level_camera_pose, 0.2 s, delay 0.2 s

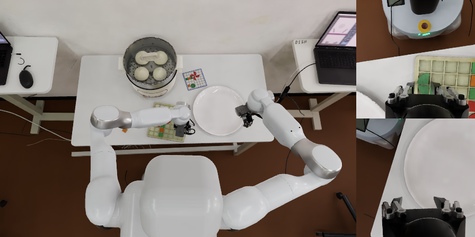R 355 1266 392, 0 100 0, -33 0 94, 70. L 33 1375 355, 1 100 0, -99 1 13, 37. Camera 1396, 1 95 30, 100 -1 0
R589816348500600500467500594070 L508844339501600500401501513037

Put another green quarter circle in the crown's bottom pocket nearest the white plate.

L506844339501600499401501513037
